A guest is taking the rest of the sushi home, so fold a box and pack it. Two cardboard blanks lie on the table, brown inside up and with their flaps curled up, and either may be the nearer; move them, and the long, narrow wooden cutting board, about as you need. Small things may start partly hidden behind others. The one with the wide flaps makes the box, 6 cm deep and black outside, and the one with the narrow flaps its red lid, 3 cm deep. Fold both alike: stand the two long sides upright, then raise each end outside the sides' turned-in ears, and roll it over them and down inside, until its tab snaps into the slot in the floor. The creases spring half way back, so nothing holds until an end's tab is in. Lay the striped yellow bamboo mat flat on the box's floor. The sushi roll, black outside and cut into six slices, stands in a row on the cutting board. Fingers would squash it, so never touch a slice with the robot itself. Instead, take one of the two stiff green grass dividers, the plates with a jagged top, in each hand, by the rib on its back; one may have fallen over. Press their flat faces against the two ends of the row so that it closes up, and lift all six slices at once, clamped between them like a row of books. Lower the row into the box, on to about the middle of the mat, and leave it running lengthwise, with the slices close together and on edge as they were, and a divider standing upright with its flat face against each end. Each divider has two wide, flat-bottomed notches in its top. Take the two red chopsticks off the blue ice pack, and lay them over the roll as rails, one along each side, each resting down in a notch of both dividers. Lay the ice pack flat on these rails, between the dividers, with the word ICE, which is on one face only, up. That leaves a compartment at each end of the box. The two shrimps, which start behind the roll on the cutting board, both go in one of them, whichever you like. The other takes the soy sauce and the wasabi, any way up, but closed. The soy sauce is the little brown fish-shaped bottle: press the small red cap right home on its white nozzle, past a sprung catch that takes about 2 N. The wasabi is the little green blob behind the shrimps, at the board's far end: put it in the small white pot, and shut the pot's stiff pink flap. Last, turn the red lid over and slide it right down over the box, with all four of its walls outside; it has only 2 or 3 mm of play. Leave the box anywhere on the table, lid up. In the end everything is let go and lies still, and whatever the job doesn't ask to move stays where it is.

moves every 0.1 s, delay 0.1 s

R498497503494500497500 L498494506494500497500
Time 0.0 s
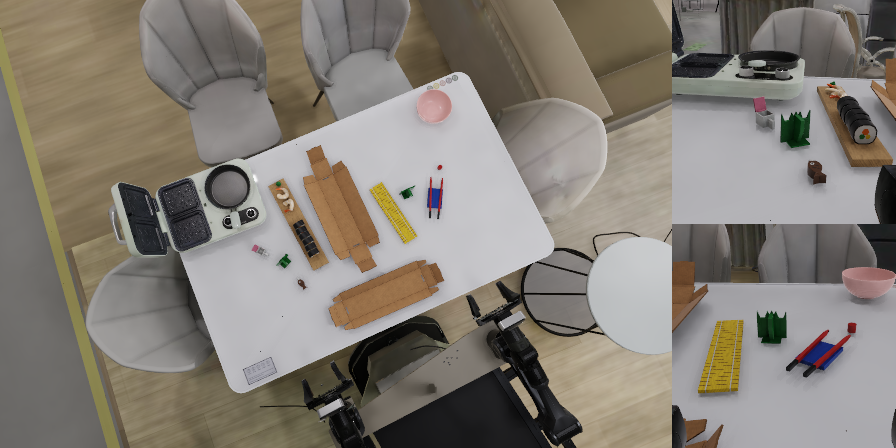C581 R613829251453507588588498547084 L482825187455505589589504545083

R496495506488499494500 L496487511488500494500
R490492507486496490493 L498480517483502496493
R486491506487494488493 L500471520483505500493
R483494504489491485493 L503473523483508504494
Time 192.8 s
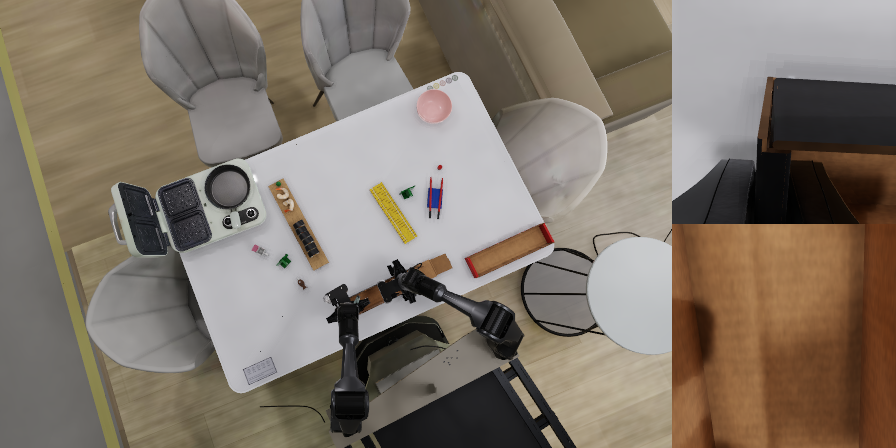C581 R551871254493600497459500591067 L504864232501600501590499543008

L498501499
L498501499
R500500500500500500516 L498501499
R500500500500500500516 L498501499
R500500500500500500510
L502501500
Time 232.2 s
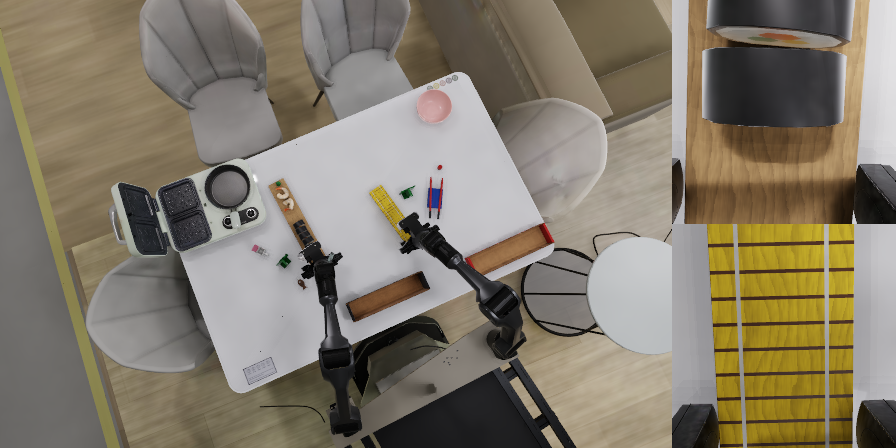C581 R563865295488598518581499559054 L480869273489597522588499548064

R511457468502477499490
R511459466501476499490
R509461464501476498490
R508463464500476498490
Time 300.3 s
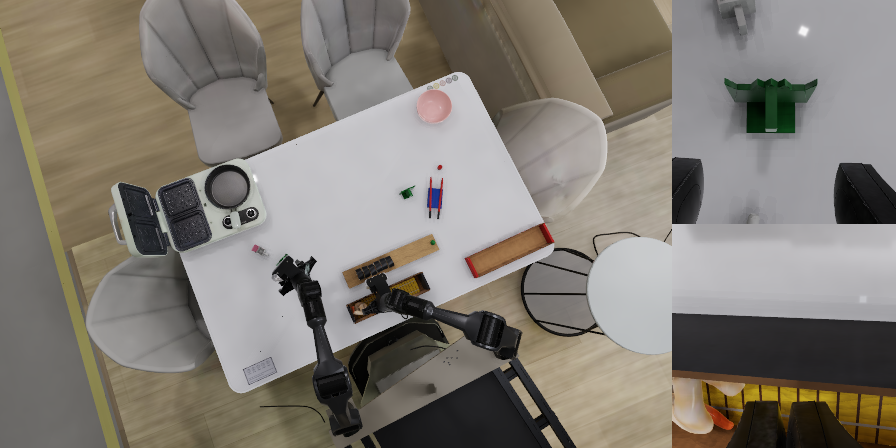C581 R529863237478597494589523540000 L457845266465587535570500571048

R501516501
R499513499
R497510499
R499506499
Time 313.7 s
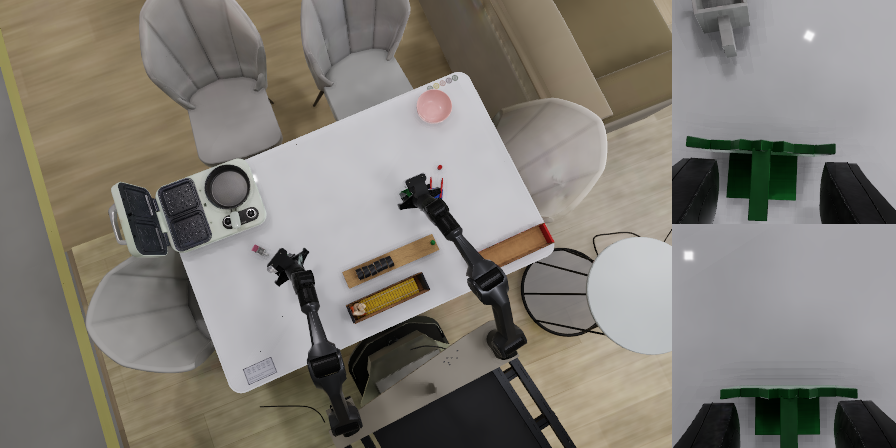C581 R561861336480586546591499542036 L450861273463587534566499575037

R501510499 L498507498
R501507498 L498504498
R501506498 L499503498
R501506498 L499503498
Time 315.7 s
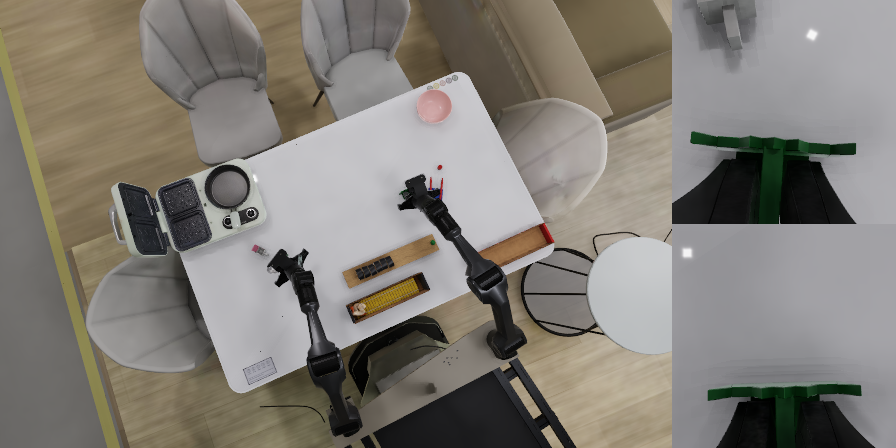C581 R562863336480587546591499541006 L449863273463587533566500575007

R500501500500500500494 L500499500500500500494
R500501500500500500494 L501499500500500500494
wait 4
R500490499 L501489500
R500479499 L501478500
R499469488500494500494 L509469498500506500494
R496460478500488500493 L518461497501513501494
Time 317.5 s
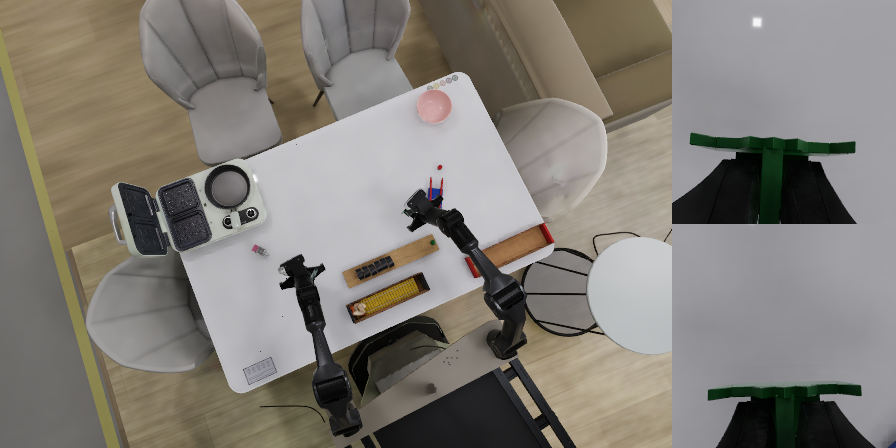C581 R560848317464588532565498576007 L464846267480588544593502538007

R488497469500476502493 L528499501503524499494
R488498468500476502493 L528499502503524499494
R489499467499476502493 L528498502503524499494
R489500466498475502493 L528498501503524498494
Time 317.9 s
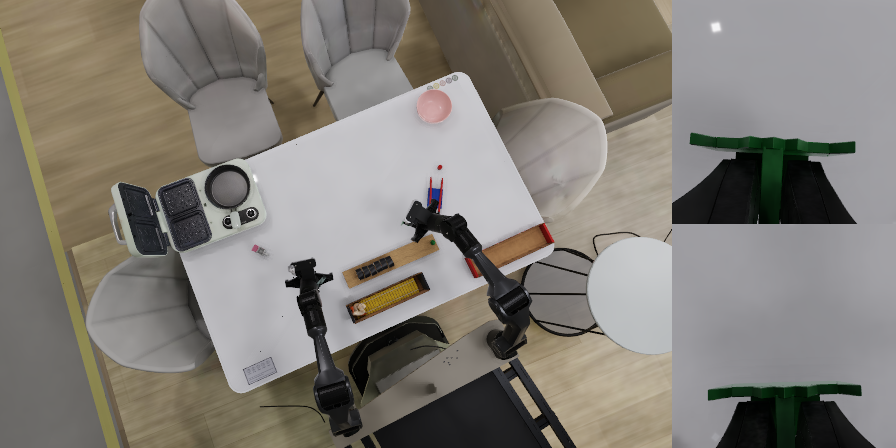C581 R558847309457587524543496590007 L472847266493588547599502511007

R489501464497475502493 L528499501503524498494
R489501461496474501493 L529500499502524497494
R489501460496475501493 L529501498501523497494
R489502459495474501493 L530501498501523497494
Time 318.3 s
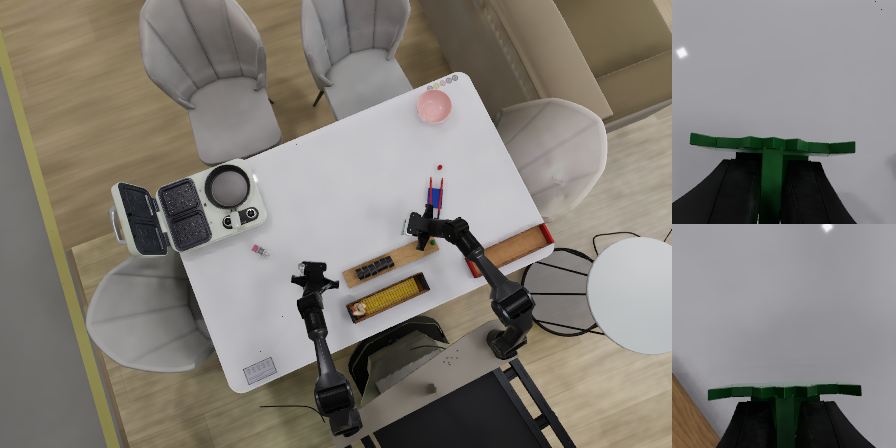C581 R557848302453587516521494598007 L479847265504587548599503486007

R488502458494474502493 L530501498501523496494
R487502456494474502493 L531501497501523496494
R487502455493474501493 L533501496500524496494
R487502454493473501493 L534501496500524495494
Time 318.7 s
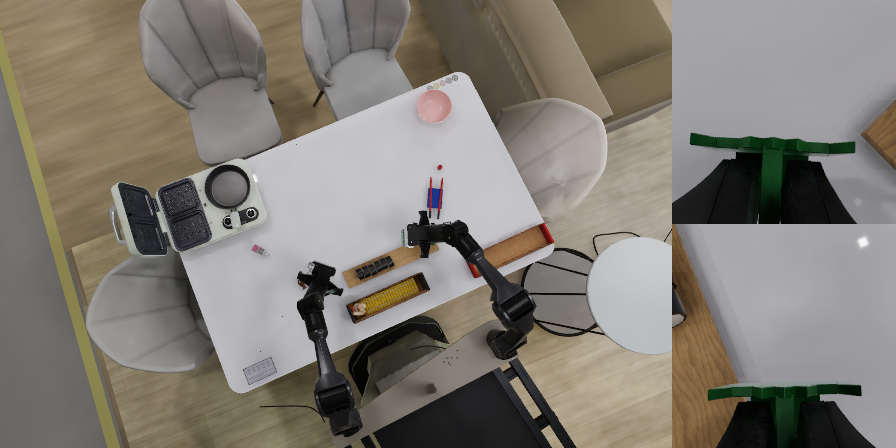C581 R556848293452588503493492599007 L486847263517588545591504458007

R488502453493473501493 L535501496499524495494
R489502453492473501493 L536501497500524494494
R491501462492481502493 L536501498500524494494
R493500470491488502493 L537502498499525494494
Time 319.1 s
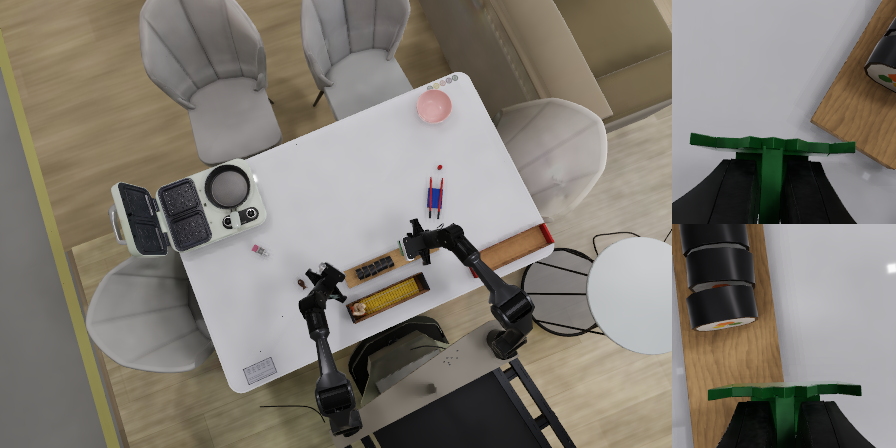C581 R553849285454589493468491594007 L493848261527588538576505436007

R494500477491494502493 L536502498499523494494
R494500479491496502493 L533502498498520493494
R494500479490496502493 L530502498498517492494
R494500480490496502493 L525501499498511492494
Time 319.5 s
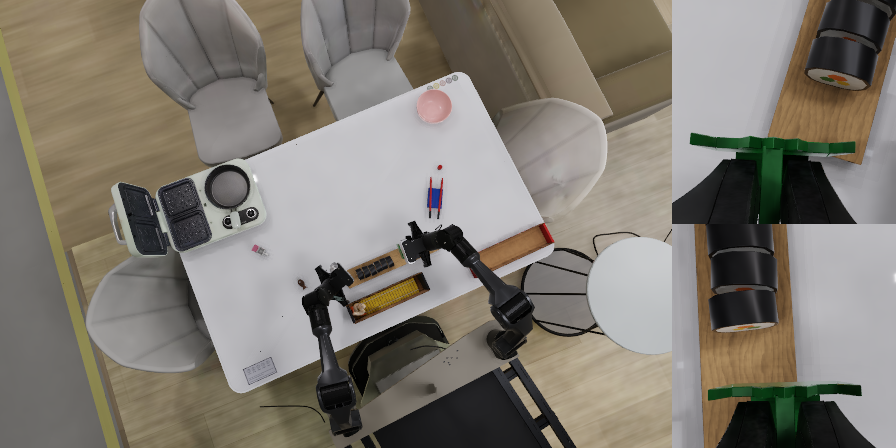C581 R553849283455589491464491593007 L499848260533589531560506420007

R494500480490496502493 L524501499498509492494
R494500480491496502493 L524500499498509492494
R494500480491496502493 L525501498498510492494
R494500481491496501493 L526501498498511492494
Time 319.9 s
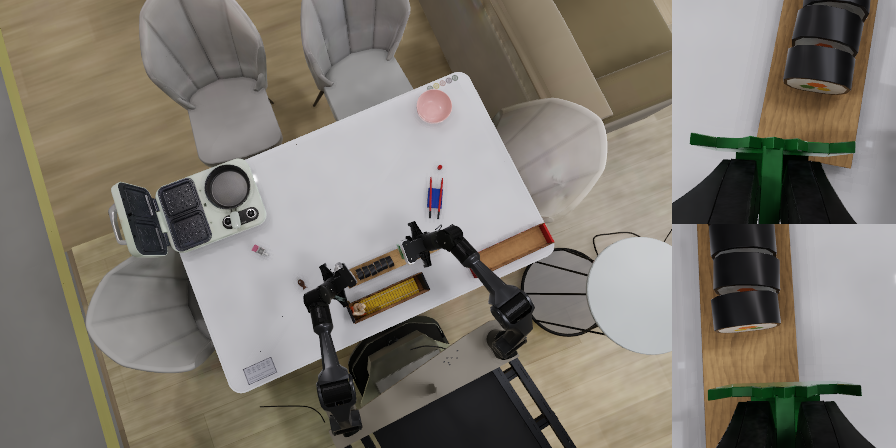C581 R553849283455589491463491593007 L502848259536589527550506414007

R494500481491496501493 L526501498498511492494
R494500480491497502493 L523500498498508492494
R494500481491497502493 L520500499498505491494
R494500481491497502493 L517500499497503491494
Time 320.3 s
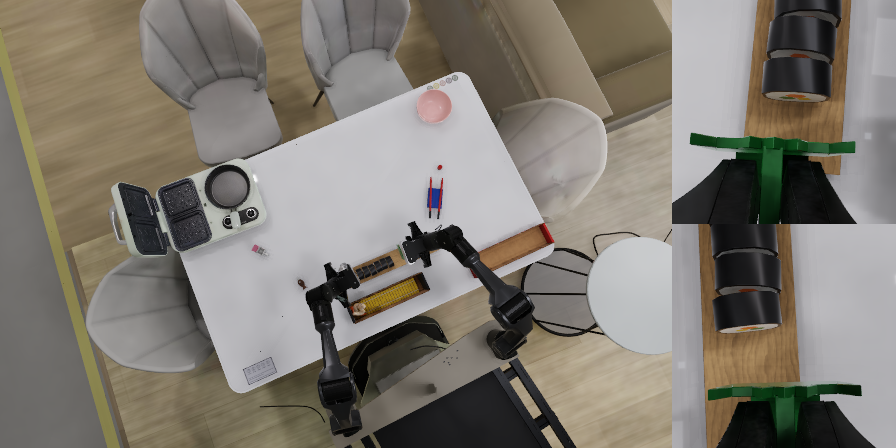C581 R553849283455589491463491593007 L504849259538589524542506410007

R494500481491497502493 L517500500497502491494
R494500481491497502493 L517499499497501491494
R494500481491497502493 L516499499498501492494
R494500482491497502493 L516499499498501492494
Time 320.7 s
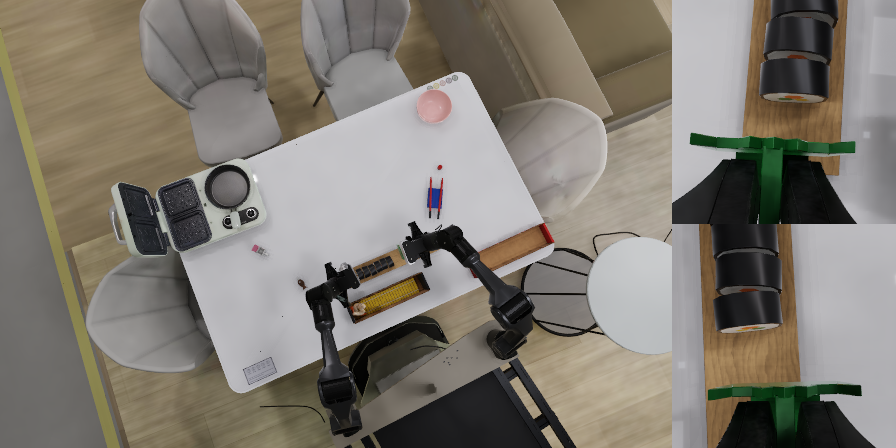C581 R553849283454588490463491593007 L505849259538589523541506409007

R495500484492497501493 L516499499498501491494
R496501488494497500493 L516499499498501491494
R497502491495498500493 L516499499498501492494
R497502493496498500493 L516499499498501492494
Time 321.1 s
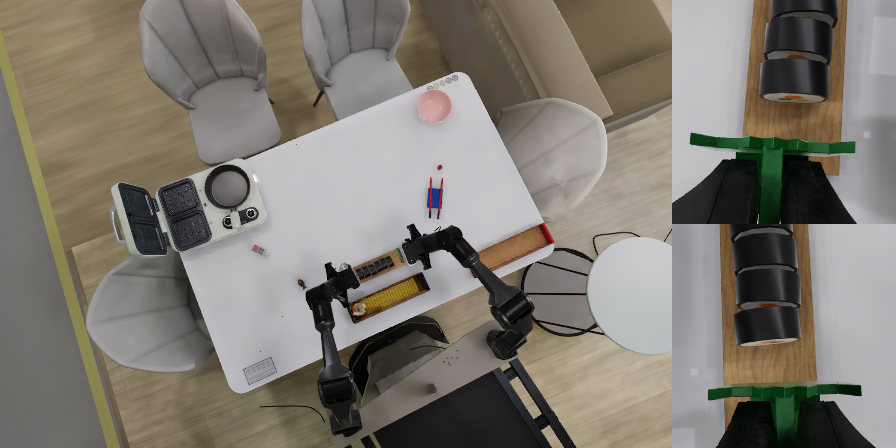C581 R552848280454588486462495592007 L505849259538589523541506409007

R497502494496499500493 L516499499498501491494
R497502494496499501493 L516499499498501491494
R497502494496499501493 L516499499498501491494
R497502494496498500493 L516499499497500491494
R498502494496498500493 L516499499497500491494
R498502494496499500493 L514499500498500493494
R498502494497499500493 L513499500498500493494
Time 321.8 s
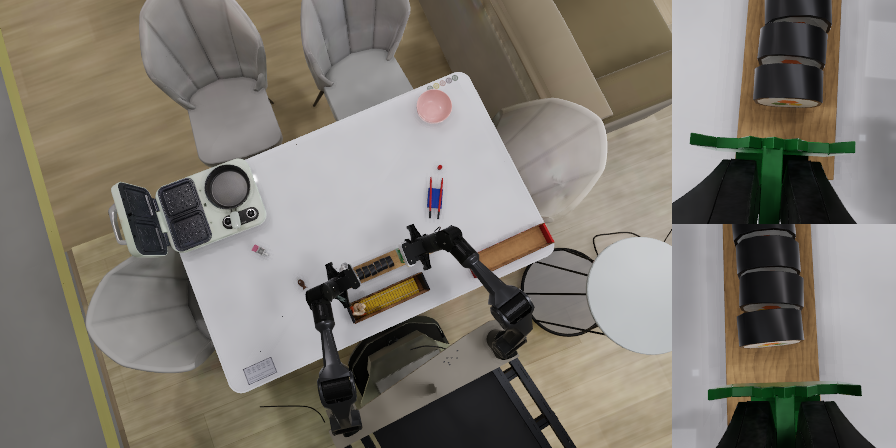C581 R552848280454587486462495592007 L505849258540589522541504409007

R497502494497499500493 L513499501499500493494
R498502495496499500493 L513499501499500493494
R498502495496499500493 L513499501498500494494
R498502495497499500493 L512499500498500494494
R498502495497499500493 L512499500498500494494
R498502495496499500493 L512499500498500494494
R498502495496499500493 L512499500498500494494
R498502495497499500493 L512500500498500494494
R498502495497499500493 L512500500498500494494
R498502495496499500493 L512499500498500494494
R498502495496499500493 L512499500498500494494
R498502495497499500493 L512500500498500494494
R498502495497499500493 L512499500498500494494
R498502495496499500493 L512499500498500494494
R498502495496499500493 L512500500498500494494
R498502495497499500493 L512500500498500494494
R498502495497499500493 L512499500498500494494
R498502495496499500493 L512499500498500494494
R498502495496499500493 L512499500498500494494
R498502495497499500493 L512500500498500494494
R498502495497499500493 L512500500498500494494
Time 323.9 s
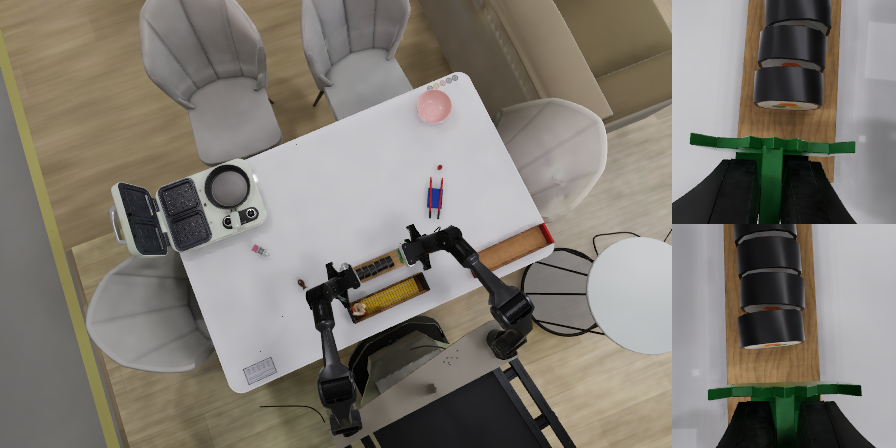C581 R552848279454587485462495592007 L506849259540589522541504409007

R498502495496499500493 L510499500499500494494
R498502495496499500493 L509499500499500495494
R498502495497499500493 L509499500499500495494
R498502495497499500493 L508499500499500495494
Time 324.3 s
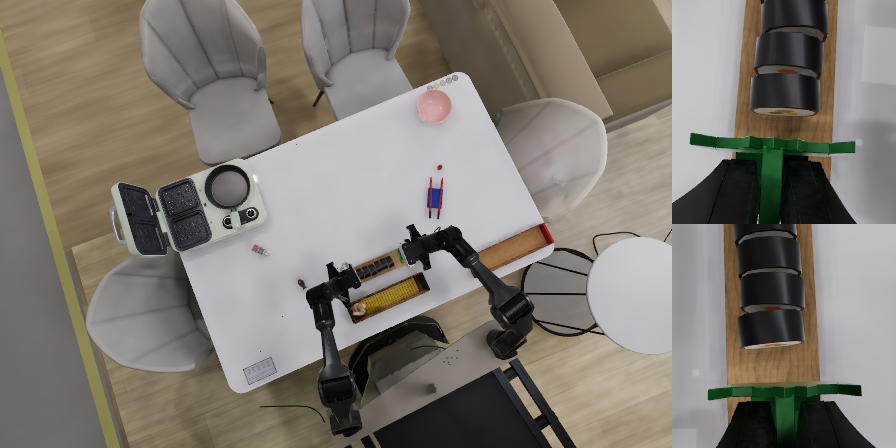C581 R552848279454587485462495592007 L507849259542588522541503409007

R498502495496499500493 L508499500499500495494
R498502495496499500493 L508499500499500496494
R498502495497499500493 L508499500499500496494
R498502495497499500493 L508499500499500496494
R498502495496499500493 L508499500499500496494
R498502495496499500493 L508499500499500496494
R498502495497499500493 L507499500499500496494
R498502495497499500493 L507499500499500496494
R498502495496499500493 L505500500499500497494
R498502495496499500493 L504500500
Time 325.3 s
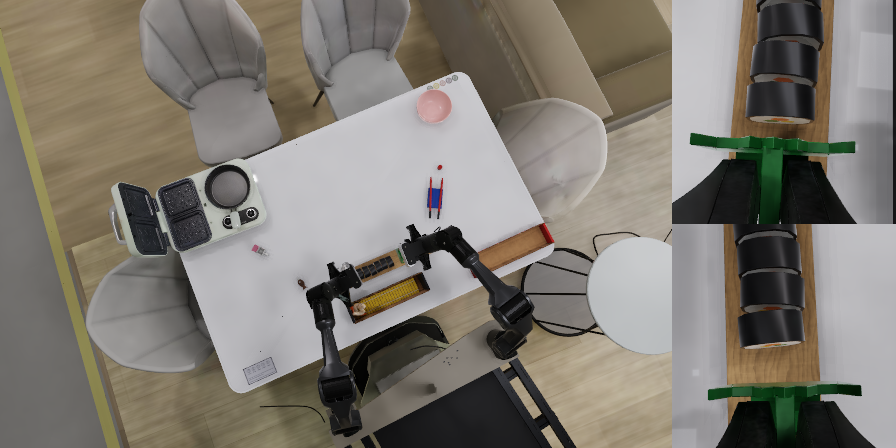C581 R552848279454587485462495592007 L508849259543588522541502409007

R498502495497499500493 L503500500
R498502495497499500493 L503499500
R498502495496499500493 L503499500
R498502495496499500493 L502499500
R498502495497499500493 L502500500
R498502495497499500493 L502500500
R498502495496499500493
R498502495496499500493 L502500499
R498502495497499500493 L502499499
R498502495497499500493
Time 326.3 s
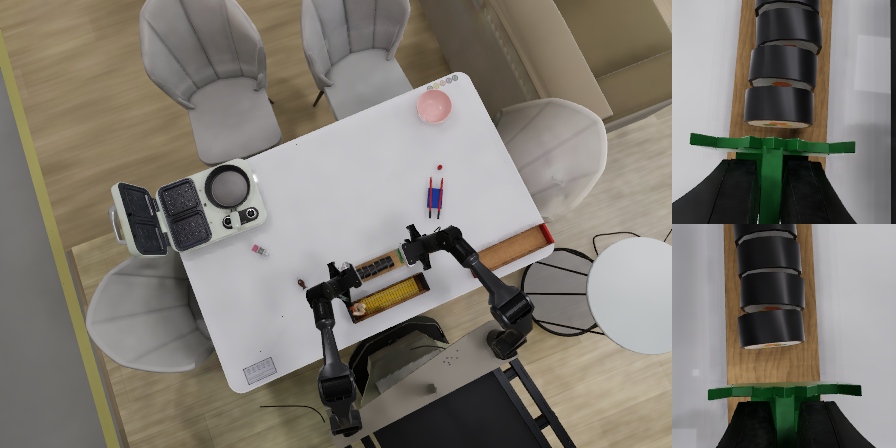C581 R552848279454587485462495592007 L508849259544587521541501409007

R498502495496499500493
R498502494496499500493
R497503494497499500493
R497503493497499500493
R497503493496499500493
R497504493496499500493
R497504493497499500493
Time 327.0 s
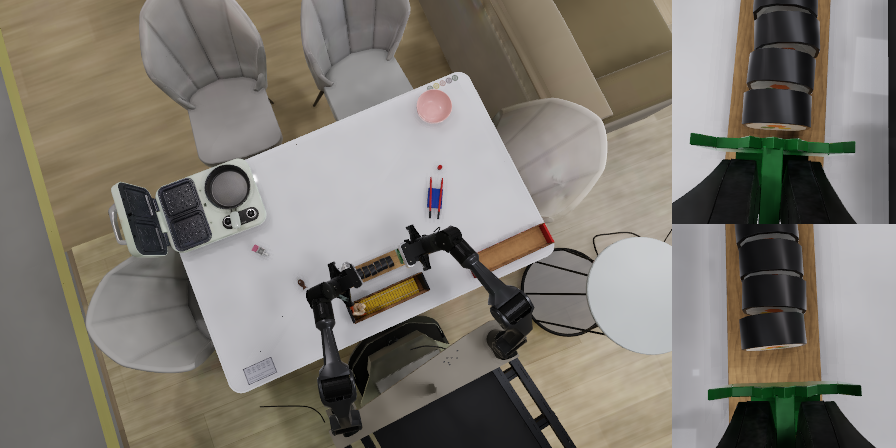C581 R552848279454587485461495592007 L508848259545587521541501409007

R498503494497499500493
R498503495497499500493
R499502496497499500493
R499501497497500500493
R499501497497500500493
R499502497497499500493
R499502497497500500493
R499501497497500500493
R499501497497500500493
R499502497497500500493
R499502497497500500493
R499501497497500500493
R499502497497499500493
R499502497497499500493
R499501497497500500493
R499501497497500500493
R499502497497499500493
R499502497497500500493
R499501497497500500493
R499501497497499500493
R499502497497499500493
R499502497497500500493
R499501497497500501493
R496511496496499500493 L501510501
R493520494496499500493 L502519501499501500494
R492525493496499500493 L502523502
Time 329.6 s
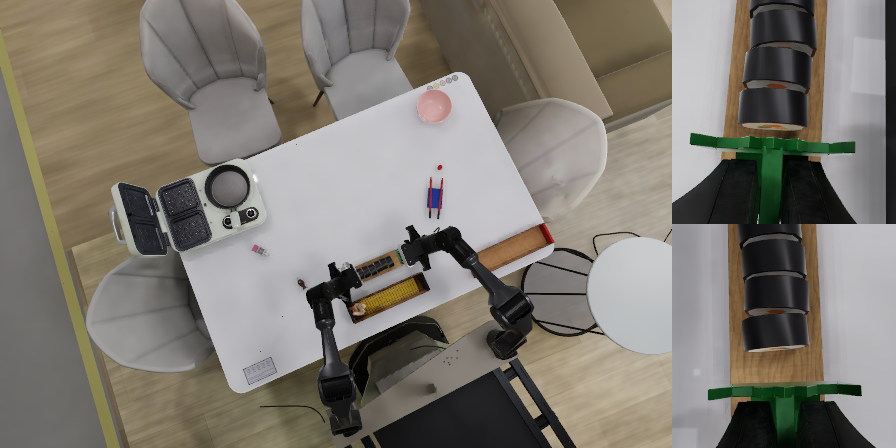C581 R552849279454588485461496592007 L509849258545587520541500409007

R491526493496499500493 L502525504
R492523494496499500493 L501523504
R493520494496499501493 L501521504
R493515493496499501493 L503515504
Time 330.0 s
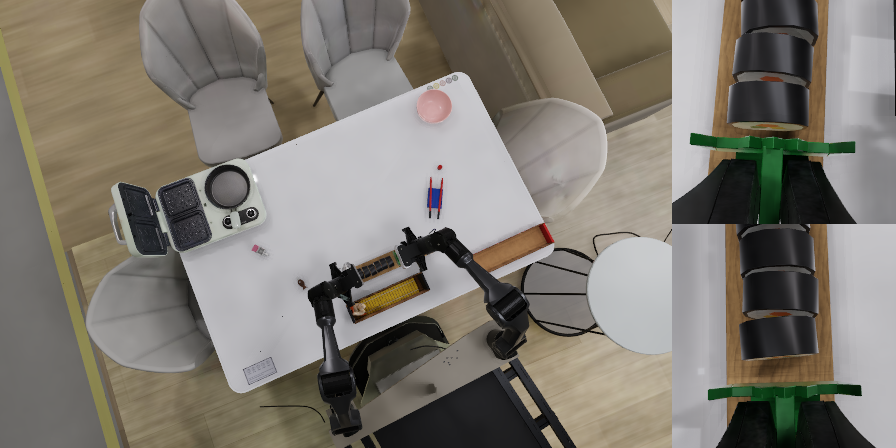C581 R550856278455588483460497592007 L509856258546587519540499408007

R492512492497500501493 L505511505500500499494
R490508491497500501493 L507507506
R489506491496499501493 L508505506
R489504491496500501493 L508503507
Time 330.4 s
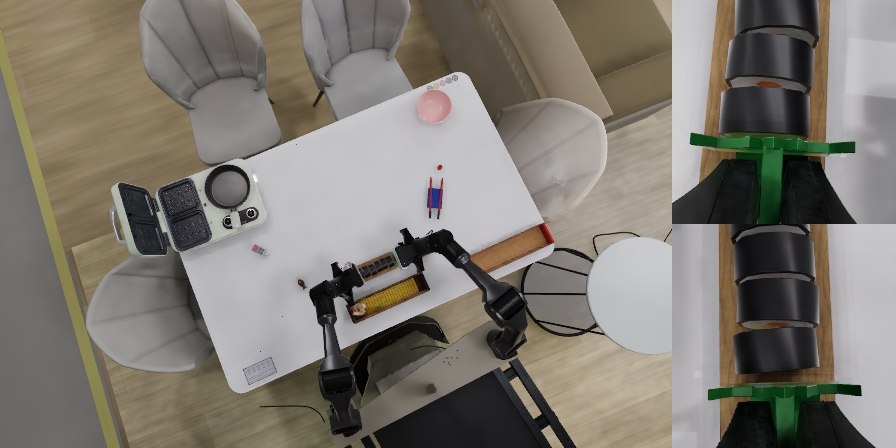C581 R548858277454587484460496592007 L511859259547586519540498408007

R489503492496500500493 L508501508
R488501493 L507500509
R487501493 L507500509
R488502493 L507500509
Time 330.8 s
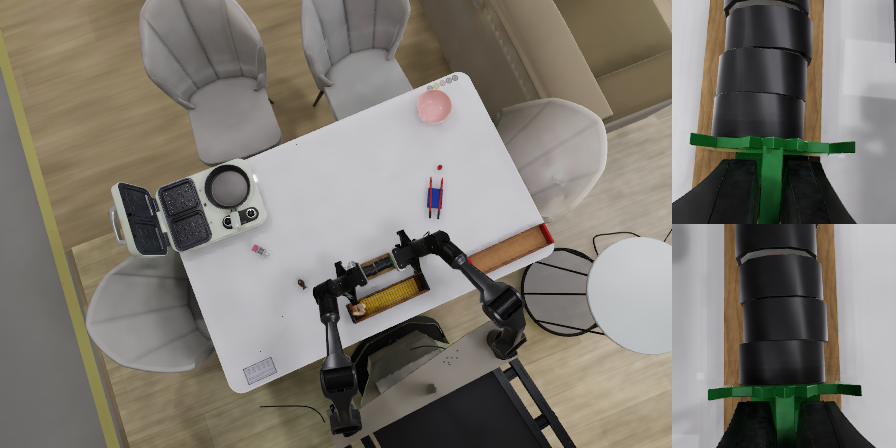C581 R546859276454587483460497591007 L514859259547586518539498408007

R488502493 L508500509
R489501492 L508500509
R489501492 L507500508
R490501491497500501493 L507500508
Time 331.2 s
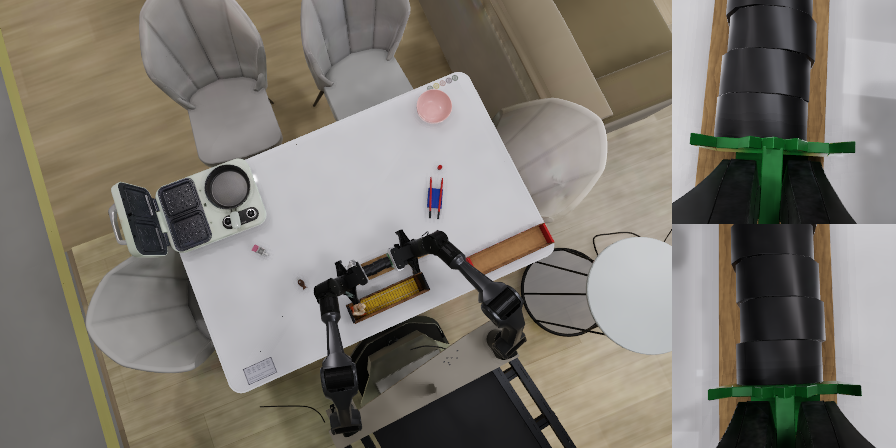C581 R545859276455588484460497592007 L514859260546587518540497409007

R490501491497500501493 L508500507
R490501491497500501493 L508500507
R490501490496499501493 L508500507
R490501490496499501493 L508500507
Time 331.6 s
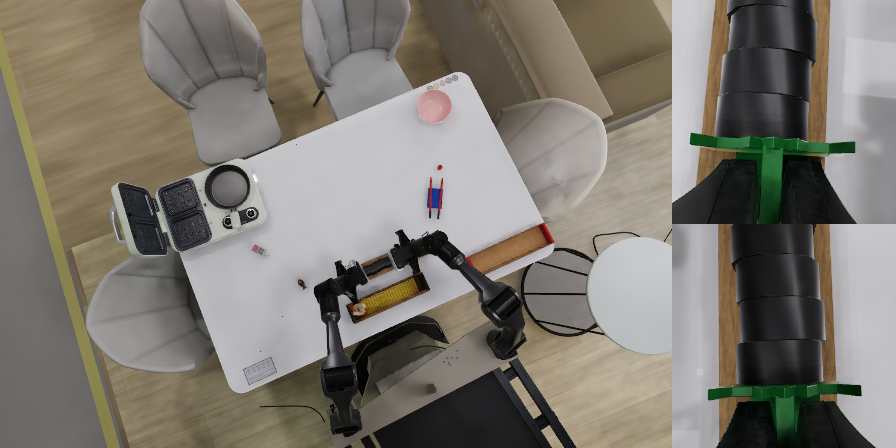C581 R545859276455588484460497592007 L514859260546587518540497409007

R490501491497499501493 L508500507
R490501491497500501493 L507499506
R489501491496500501493 L507499505
R489501490496499501493 L507499504
R489501489496499502493 L507499503
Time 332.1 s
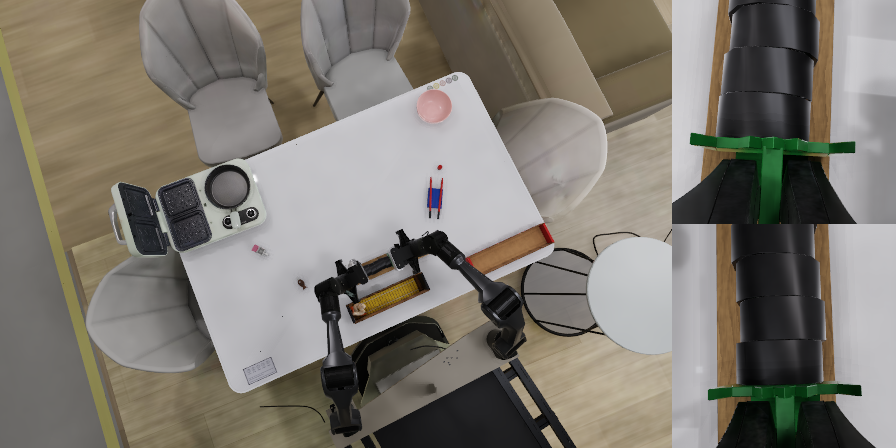C581 R546859277456588484460497592007 L514859260546587518540498408007

R489501489496499502493 L506499503
R489501489496499502493 L506499502
R489501489495500502493 L506499502
R489501489495500502493 L506499502
R489501489496500502493 L506499502
R489501489496500502493 L506499502
R489501488495499502493 L506499502
R489501488495499502493 L506499502
R489501488496499502493 L506499502
R488501489496500502493 L506499502
R488496489496500502493 L506495502
R489492488495500502493 L506490502
R489488488496499502493 L506486501
R488484488496499502493 L505482501502501500494
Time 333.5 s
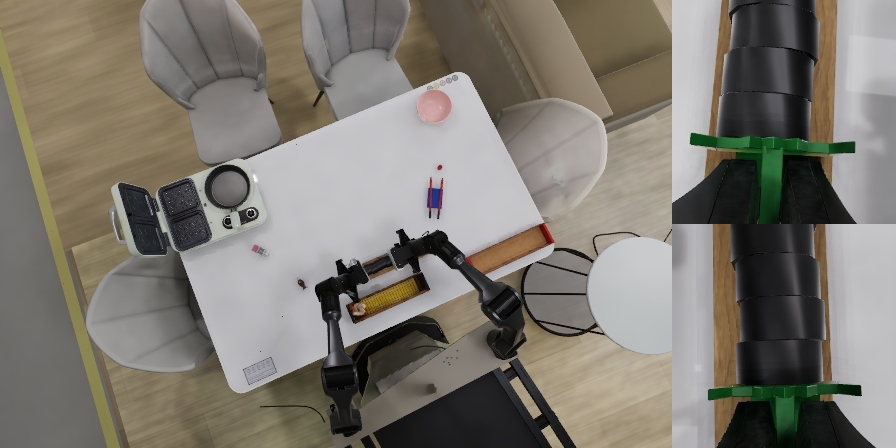C581 R546859277456589485460496592007 L514859261545587518540498408007

R489477484496499503493 L506476499
R490471481496500504493 L507469496503500500494
R491467480497500504493 L507464494503500500494
R491465478497500504493 L507463492503500499494
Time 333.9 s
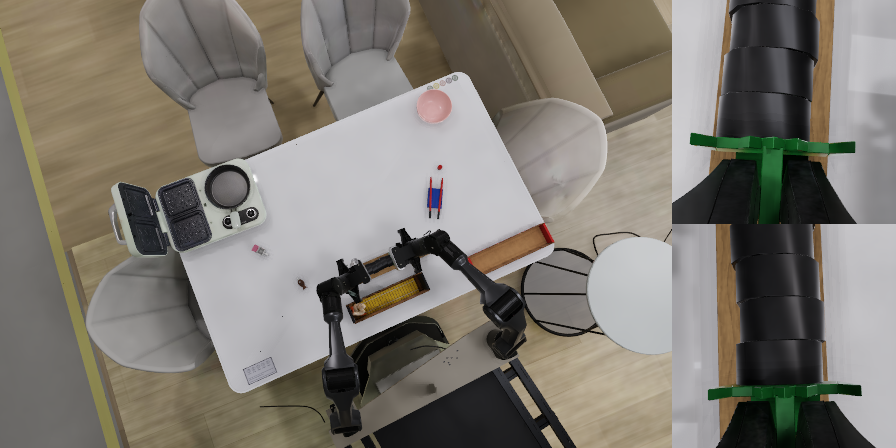C581 R547854277456589486461495592007 L515855261544588519541499409007

R491467476496499504493 L508465490503500499494
R491468476496499504493 L507466490
R492472474496499504493 L508470488
R493475473496499504493 L509474486501499499494
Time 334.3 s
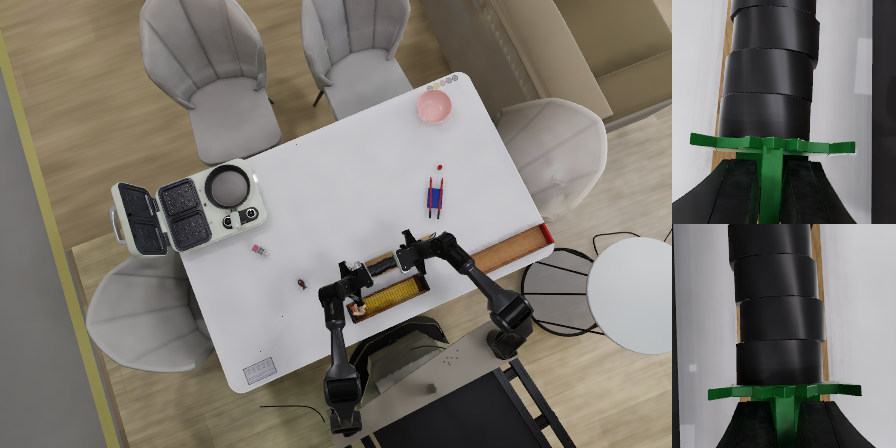C581 R548845275455589488462494592007 L517846259544587522541502409007

R494481470496499503493 L511480483
R496486467495499503493 L513486481
R498492464494498502493 L514491479
R498495463494498502493 L515494477500500499494
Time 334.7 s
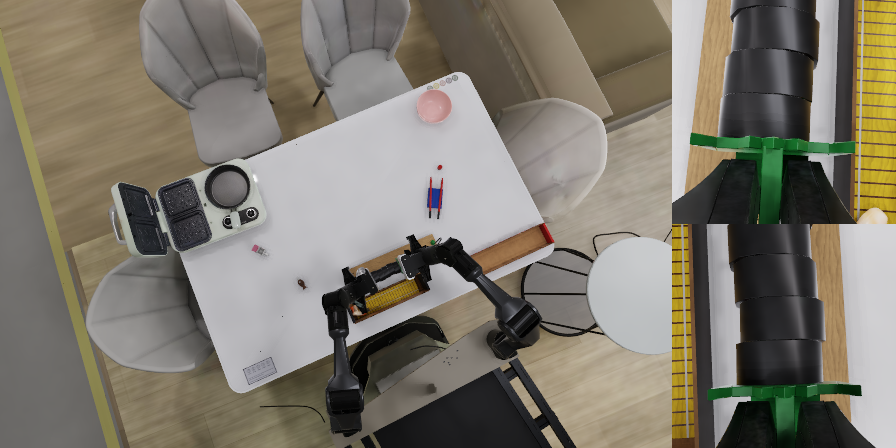C581 R551840270455589488462493592007 L520841253544587521541501409007

R498497464494499503493 L515496478500500499494
R498498465494499503493 L515497479
R497498468495499503493 L513497482501500499494
R494498471495500503493 L511497485
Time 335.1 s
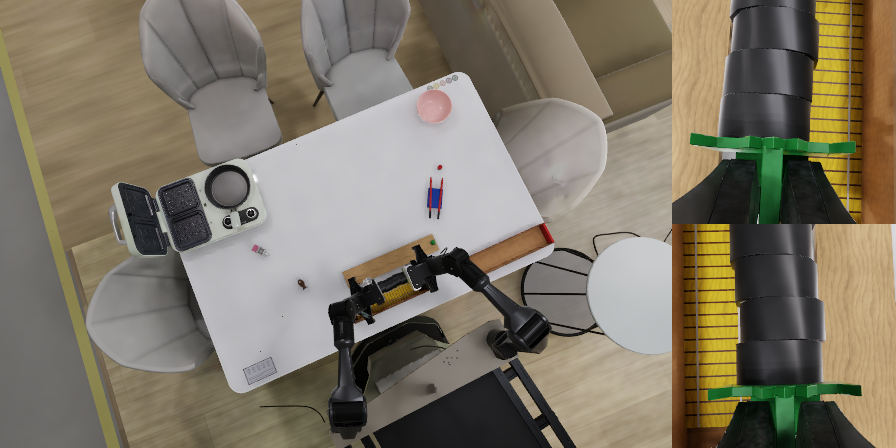C581 R556840262457589486460495592007 L524840246544588519540499408007

R492498474495500504493 L509498488501499498494
R489498480495500504493 L506498494
R489499482495500504493 L505498496
R488499483495500504493 L505498496
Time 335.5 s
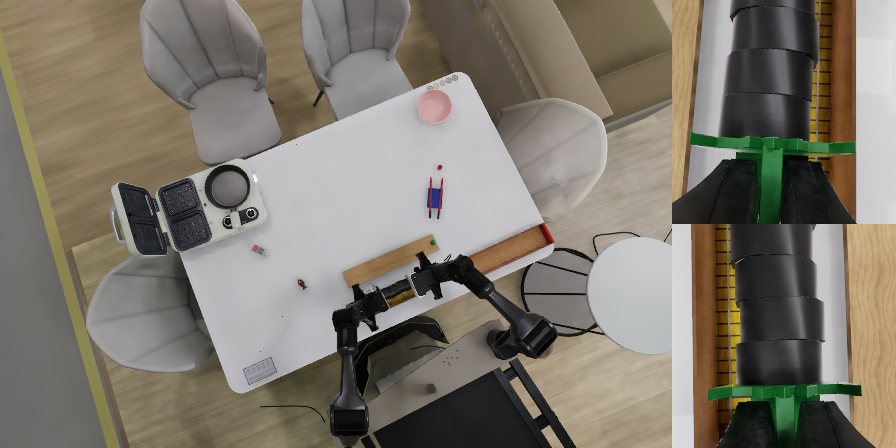C581 R559839256457589485460496591007 L527840240544588518539499408007

R489499482495500503493 L506498496
R489499482495500503493 L506498495501499499494
R489499482494500503493 L506499496
R489500483495500503493 L505499497
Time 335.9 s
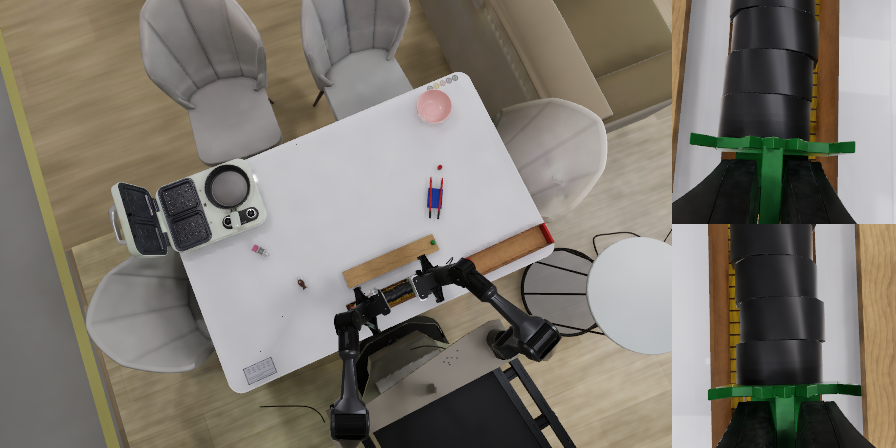C581 R560839254457589485460496591007 L529840238544588518539499408007

R487500485495500503493 L504499499
R486500487495500504493 L502499501
R485499489495500504493 L501499503
R484499490495500503493 L501499504
